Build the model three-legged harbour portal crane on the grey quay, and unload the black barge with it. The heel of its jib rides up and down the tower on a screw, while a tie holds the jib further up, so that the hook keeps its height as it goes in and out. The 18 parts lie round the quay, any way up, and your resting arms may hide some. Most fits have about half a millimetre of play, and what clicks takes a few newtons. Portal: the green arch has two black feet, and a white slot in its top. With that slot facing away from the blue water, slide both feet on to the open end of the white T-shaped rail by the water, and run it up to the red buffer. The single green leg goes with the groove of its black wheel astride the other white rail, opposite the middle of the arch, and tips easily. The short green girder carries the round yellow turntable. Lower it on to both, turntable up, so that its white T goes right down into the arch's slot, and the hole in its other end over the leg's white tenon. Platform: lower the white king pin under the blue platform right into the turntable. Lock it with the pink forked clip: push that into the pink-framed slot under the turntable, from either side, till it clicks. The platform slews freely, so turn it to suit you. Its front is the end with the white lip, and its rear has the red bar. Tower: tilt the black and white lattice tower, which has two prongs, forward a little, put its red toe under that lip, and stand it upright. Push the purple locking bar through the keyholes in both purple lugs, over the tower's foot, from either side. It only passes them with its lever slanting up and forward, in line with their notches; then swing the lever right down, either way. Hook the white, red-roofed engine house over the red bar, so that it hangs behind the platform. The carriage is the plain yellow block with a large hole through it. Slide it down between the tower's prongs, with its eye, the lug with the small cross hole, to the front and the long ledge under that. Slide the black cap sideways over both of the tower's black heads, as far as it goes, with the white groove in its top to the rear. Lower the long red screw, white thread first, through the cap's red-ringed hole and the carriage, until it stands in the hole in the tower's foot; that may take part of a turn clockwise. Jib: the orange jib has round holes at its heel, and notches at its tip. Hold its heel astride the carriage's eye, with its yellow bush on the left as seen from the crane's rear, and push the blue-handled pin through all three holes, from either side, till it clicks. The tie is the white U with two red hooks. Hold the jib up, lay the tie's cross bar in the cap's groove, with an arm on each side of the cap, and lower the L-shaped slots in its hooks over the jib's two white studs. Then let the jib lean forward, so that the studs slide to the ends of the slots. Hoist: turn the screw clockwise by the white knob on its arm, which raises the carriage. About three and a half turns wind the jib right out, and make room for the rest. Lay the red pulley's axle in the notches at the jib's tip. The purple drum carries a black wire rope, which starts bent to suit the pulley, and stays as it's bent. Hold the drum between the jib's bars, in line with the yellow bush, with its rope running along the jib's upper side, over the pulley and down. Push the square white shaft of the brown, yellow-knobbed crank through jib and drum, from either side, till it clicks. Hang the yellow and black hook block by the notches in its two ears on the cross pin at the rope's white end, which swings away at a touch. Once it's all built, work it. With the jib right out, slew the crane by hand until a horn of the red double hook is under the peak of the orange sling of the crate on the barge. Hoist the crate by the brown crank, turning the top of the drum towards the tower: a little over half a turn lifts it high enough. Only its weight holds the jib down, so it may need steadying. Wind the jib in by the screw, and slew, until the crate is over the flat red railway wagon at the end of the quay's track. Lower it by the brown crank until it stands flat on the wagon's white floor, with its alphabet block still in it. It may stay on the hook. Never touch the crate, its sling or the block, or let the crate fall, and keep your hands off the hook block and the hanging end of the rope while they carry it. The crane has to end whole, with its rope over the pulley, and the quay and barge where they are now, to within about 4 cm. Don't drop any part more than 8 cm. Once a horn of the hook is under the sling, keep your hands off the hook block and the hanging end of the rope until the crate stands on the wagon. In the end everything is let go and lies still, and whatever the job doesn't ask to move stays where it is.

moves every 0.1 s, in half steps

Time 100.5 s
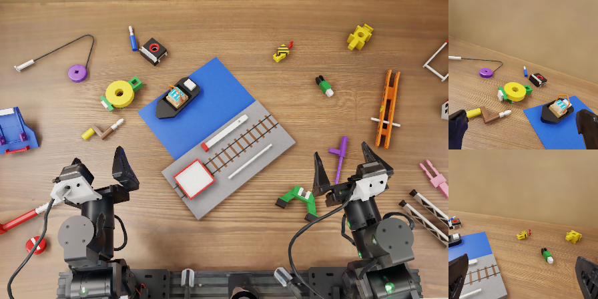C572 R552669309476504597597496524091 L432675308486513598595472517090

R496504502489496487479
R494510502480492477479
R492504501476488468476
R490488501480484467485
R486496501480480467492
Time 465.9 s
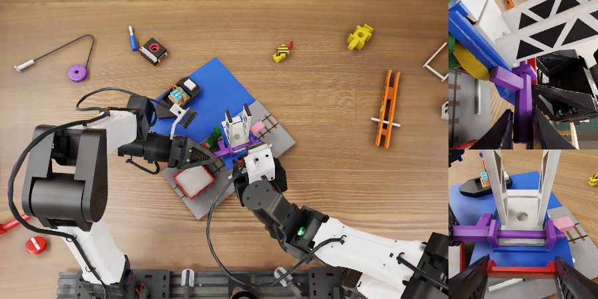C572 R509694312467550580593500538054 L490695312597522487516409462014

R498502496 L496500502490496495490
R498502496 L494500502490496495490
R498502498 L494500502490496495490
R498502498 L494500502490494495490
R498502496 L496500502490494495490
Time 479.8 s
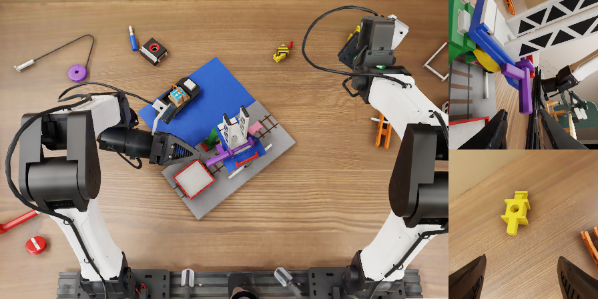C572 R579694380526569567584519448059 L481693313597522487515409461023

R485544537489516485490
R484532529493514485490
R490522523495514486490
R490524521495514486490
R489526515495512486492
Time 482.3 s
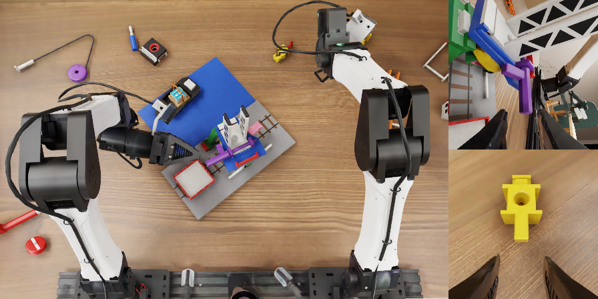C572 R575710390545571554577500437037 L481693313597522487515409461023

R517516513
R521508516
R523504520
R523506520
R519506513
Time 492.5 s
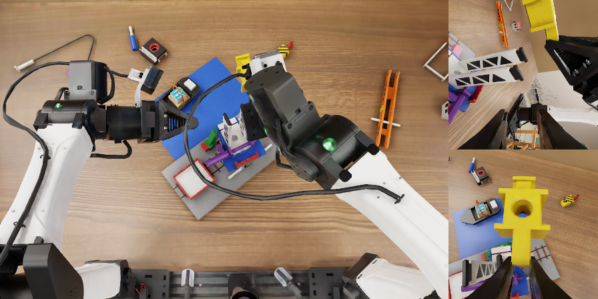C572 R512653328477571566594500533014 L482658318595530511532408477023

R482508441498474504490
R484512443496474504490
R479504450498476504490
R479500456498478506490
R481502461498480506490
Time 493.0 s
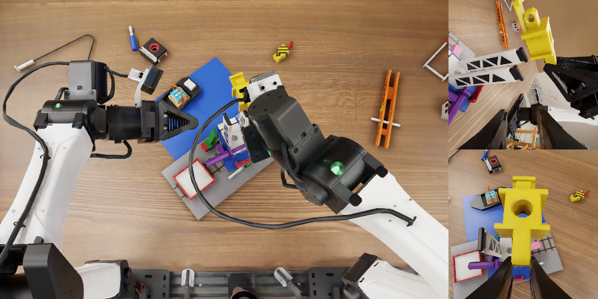C572 R511655320471572563591499542014 L482658318595530511532408477023

R482502465498482506490
R482502467498484506490
R482500469498484506490
R482500469498484506490
R484500473498484506490
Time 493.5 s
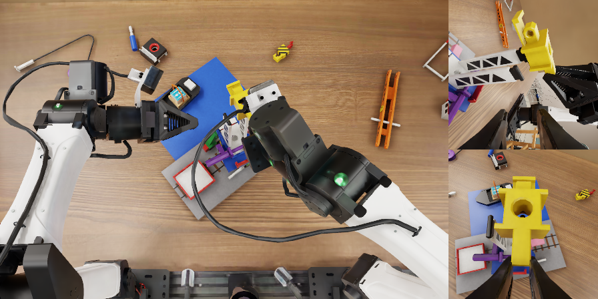C572 R511656317469572562589499546014 L482658318595530511532408477023

R484500477498486506490
R485498481498488506490
R485498483498488506490
R485498483498488506490
R485498483498488506490
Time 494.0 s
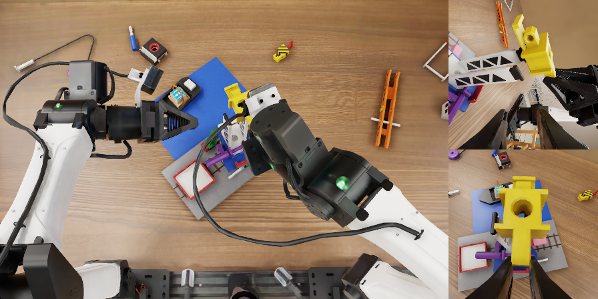C572 R510656315467571562588500548014 L482658318595530511532408477023

R489498487498490504490
R491498491498494502490
R496500496
hold
hold
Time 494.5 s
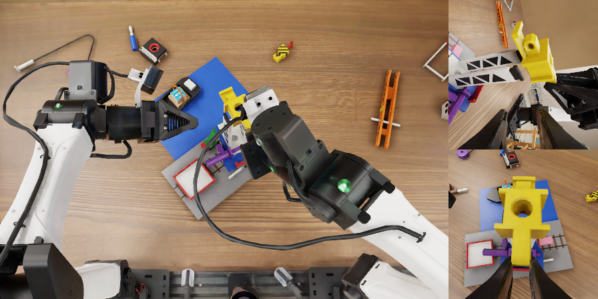C572 R509656314463571560586502551014 L482658318595530511532408477023

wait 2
R496502504502504498490
R492506505502506498490
R494506506502506498490
R499508510502508496490
R503510510500508496490
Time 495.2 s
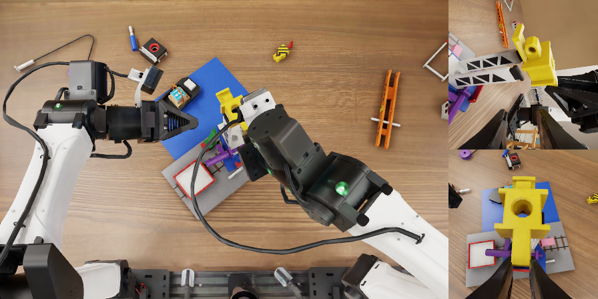C572 R508655313463571560585501552014 L482658318595530511532408477023

R503510510500508496490
R501510510500508498490
R501510510500506498490
R501508508
R502508504
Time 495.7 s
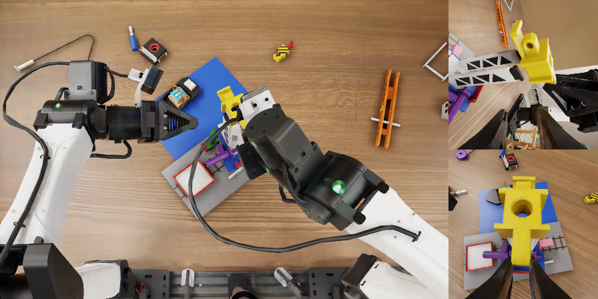C572 R508656314465571561587500550014 L482658318595530511532408477023

R502506502
hold
hold
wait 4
R498500500500502500490
hold
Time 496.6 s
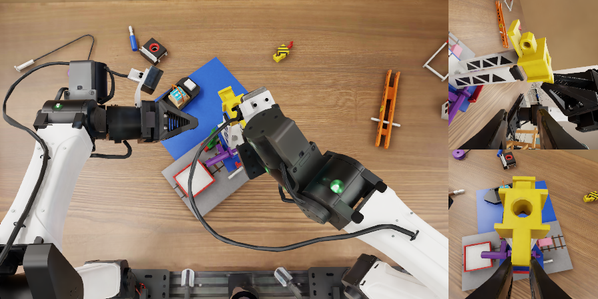C572 R508657314466571561587500549014 L482658318595530511532408477023

hold
hold
hold
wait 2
R498496500502500500490
R498494500502498502490
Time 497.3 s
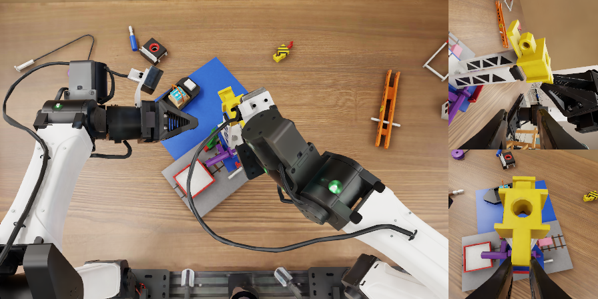C572 R508657314466571562587500549014 L482658318595530511532408477023

R498494500
R498496498
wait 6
R500500498
R500502498
R500504498
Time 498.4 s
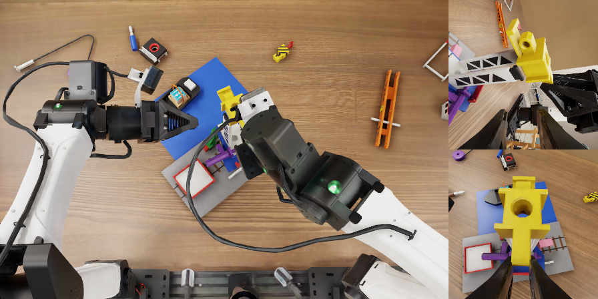C572 R507657314466571562587500549014 L482658318595530511532408477023

R502506498
R502504498
R504504498
R504504500
R504504500
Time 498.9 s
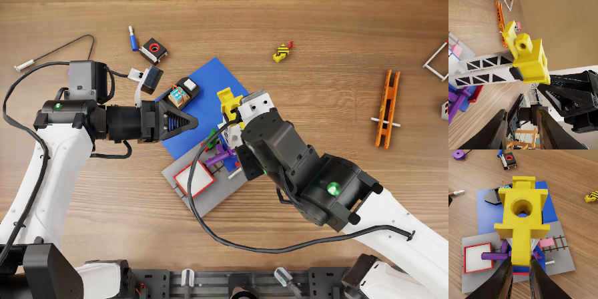C572 R507658314465570562587500549014 L482658318595530511532408477023

R504504500
R502504498
hold
hold
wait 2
R500506500
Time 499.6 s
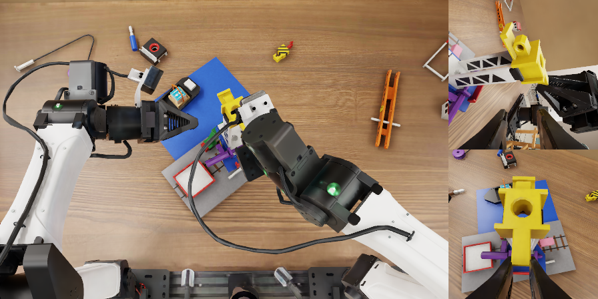C572 R507659314465570562587500549014 L482658318595530511532408477023

R500510498
R500512498
R502514500498500498490
R502514502
R502514502
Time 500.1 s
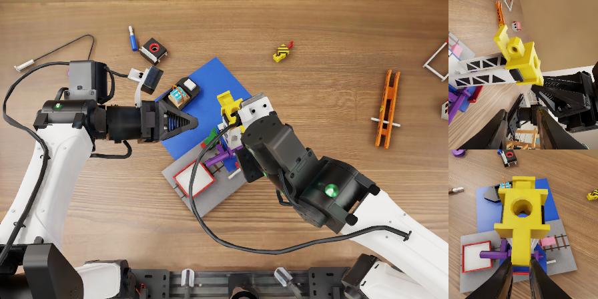C572 R507661314465570562587500549014 L482658318595530511532408477023

R504512502
R504506502
R504504502
R504504502
R504502502
R504502502
hold
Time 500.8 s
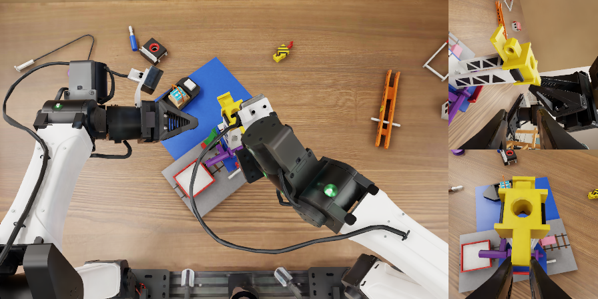C572 R507662314465571561587500550014 L482658318595530511532408477023

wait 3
R500508500
R498516498
R500520500
R502520502
R502512502
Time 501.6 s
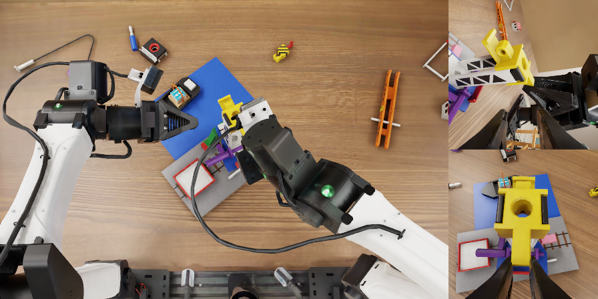C572 R508665314465571561587500550014 L482658318595530511532408477023

R502512502
R502512502502502500490
R502512502
R504512502
R504512502
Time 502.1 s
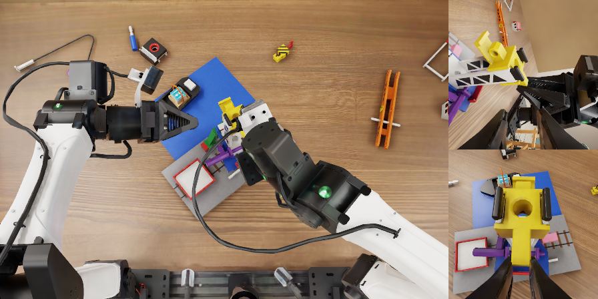C572 R508668314465571561587500550014 L482658318595530511532408477023

R504510502
R504506502
hold
R504500502
R504498502
R504498502
R502498502
R502498502
R502498502
R502498502
R502498502
R502498502
hold
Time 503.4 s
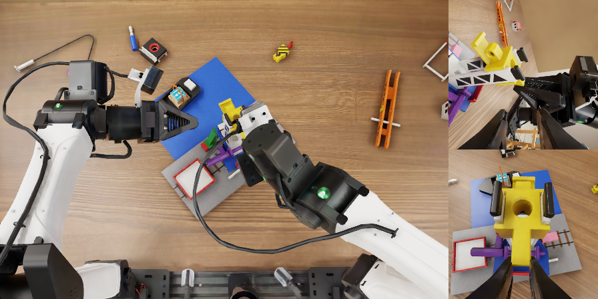C572 R508669314465571561587500549014 L482658318595530511532408477023

hold
hold
hold
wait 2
R498506498
R496514498
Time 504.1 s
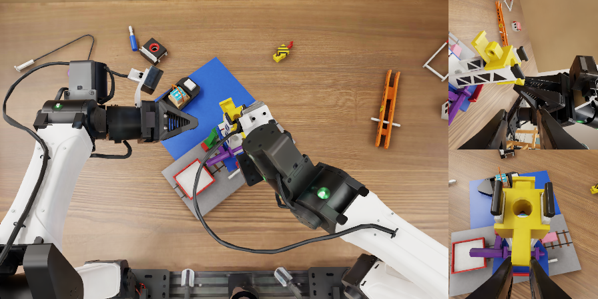C572 R508670314466570562587500549014 L482658318595530511532408477023

R498520496
R498524496498500502490
R498520496
R498520496
R498520496
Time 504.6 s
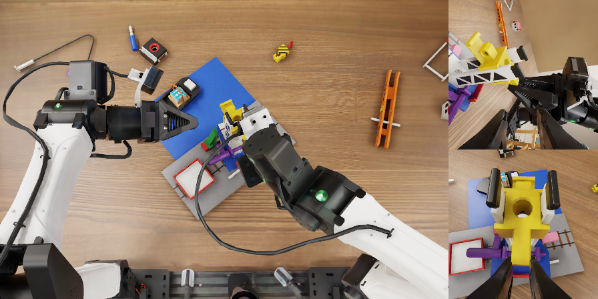C572 R508672315465569563587500549014 L482658318595530511532408477023

R498520496
R498524496
R498530496
R498532496494500500490
R498532496492500497490
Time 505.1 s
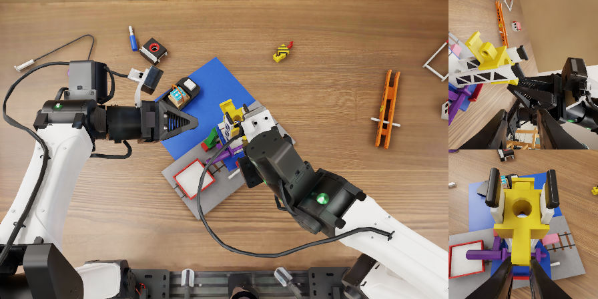C572 R508672315464567564588501548014 L482658317595530511532408477023

R498532494490498497490
R498532494490498495490
R498532494490498495490
R498532494490498497490
R498532494492498497490
R498530494492498495490
R500530494490498495490
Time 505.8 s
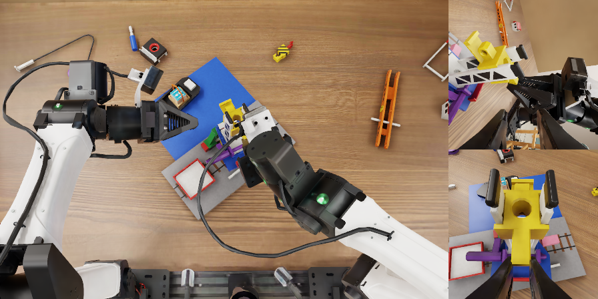C572 R508672315464567565588501548014 L482658317595530511532408477023

R501530492490498495490
R499530492490498495490
R500530494490498495490
R501530492490498495490
R500530494490498495490
R500530494490498495490
R500530494490498495490
R500530494490498495490
R500528494492498495490
R500528494492498493490
R500502496
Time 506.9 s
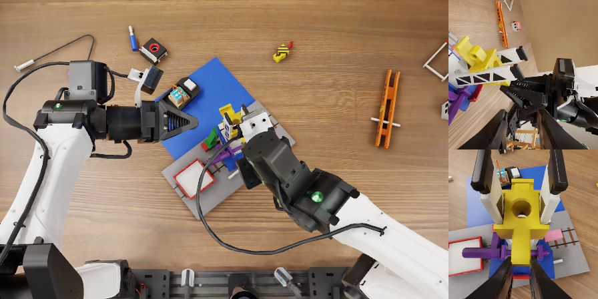C572 R508676315465570563588501548014 L482658317595530511532408477023

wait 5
R498496498
R498496500
R498496500
hold
R498504498
R496512498
R498522496
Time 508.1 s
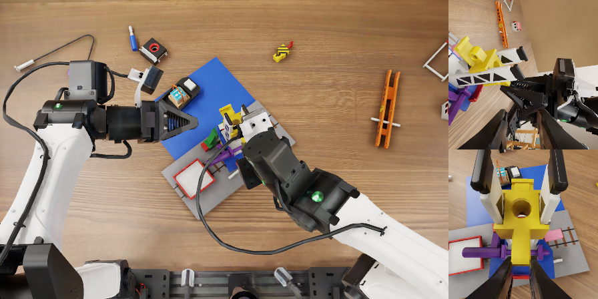C572 R508676315465570562588501548014 L482658317595530511532408477023

R498530496
R500528496
R500530496500500500490
R500532496
R500532496
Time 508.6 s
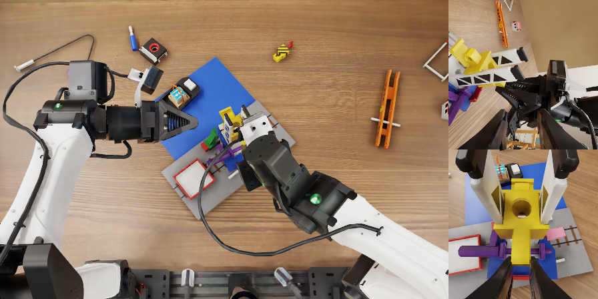C572 R508680314464569562587501549014 L482658317595530511532408477023

R500528496
R500528496
R500528498502500498490
R500524498
R500518498
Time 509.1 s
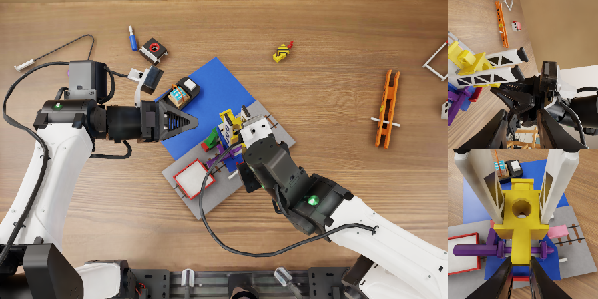C572 R508682314464569562587502549014 L482658317595530511532408477023

R502514498
R502512498
R502512500
R502512500
R502510498
R502506498
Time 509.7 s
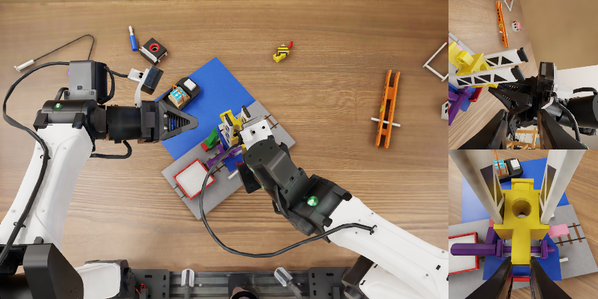C572 R508684314464569563587501549014 L482658317595530511532408477023

hold
hold
hold
hold
R502510500
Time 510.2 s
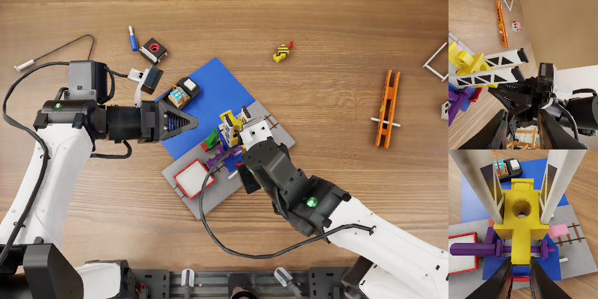C572 R508684314464569563587501548014 L482658317595530511532408477023

R502518500
R502524500
R502524500
R502516500
R502514500500500500490
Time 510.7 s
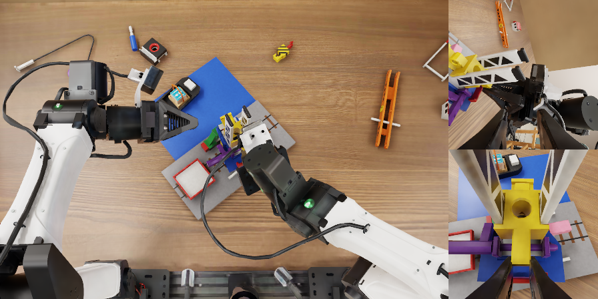C572 R508687314464568564588501548014 L482658317595530511532408477023

R502516500
R502516500
R502516500
R502516500
R502512500
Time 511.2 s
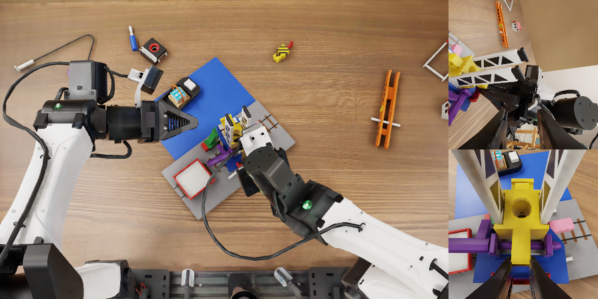C572 R508690314464568564588501548014 L482658317595530511532408477023

R502508500
R502504500
R502504500
R502504500
R502504500
R502504500
R502504500
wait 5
R502502498
R502500498
R502500498498500500514
R502500498498500500510
R502500500500500500507
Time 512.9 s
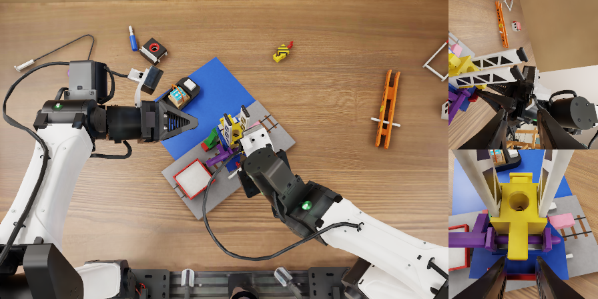C572 R509692314465569563588500548024 L482658317595530511532408477023

R498492504
R498494502
R498494502
R498494502
R498494502
R498494502
R498494502
R498494502
R498494502
R498494502
R498494502
R498494502
R498494502
R498494502
R498496502
R498496502
R502488494 L492512528510498507508
R505482488 L482522555517496513508
R507482484 L479528567521496518500
R512478475 L472536580526496524508
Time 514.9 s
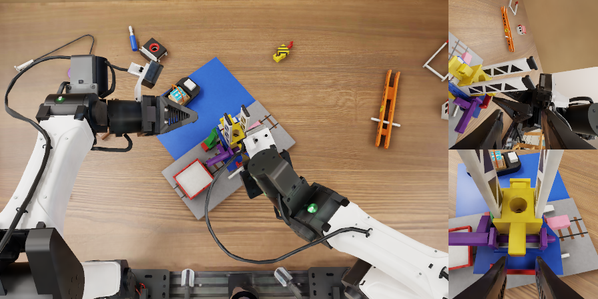C572 R510689312464568564588501548024 L481661323593533513536411473032

R516470465 L468536588532496526508
R515464465 L468534584530496526500
R507474482 L466540584530496528509
R502486496 L464542586530498530509
R500496500 L464540584530498528500
